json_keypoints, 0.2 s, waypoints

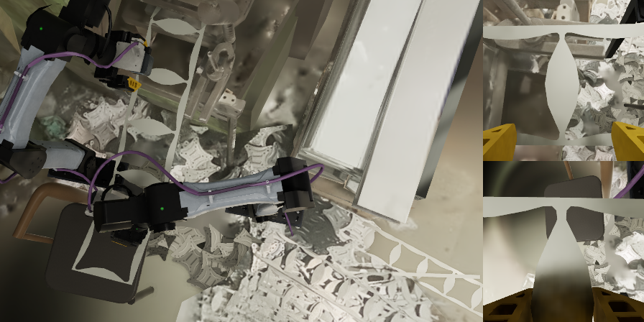R -125 59 940, -23 47 -85, 96 -4 -28, 35. L 220 91 1004, 10 -56 -82, -99 2 -14, 64. Camera -109 -204 1969, 17 3 -98, 20 -98 0
{"right": {"points": [-97.6, 2.5, 1042.9, -151.7, 59.8, 948.3, -98.6, 57.4, 932.7]}, "left": {"points": [207.8, 158.5, 1102.0, 178.1, 92.1, 997.8, 261.1, 90.0, 1009.2]}}

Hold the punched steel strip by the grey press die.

{"right": {"points": [-97.6, 2.5, 1043.1, -134.8, 59.1, 943.5, -115.6, 58.2, 937.8]}, "left": {"points": [210.3, 152.3, 1092.5, 181.0, 84.3, 989.3, 263.5, 82.4, 1000.7]}}
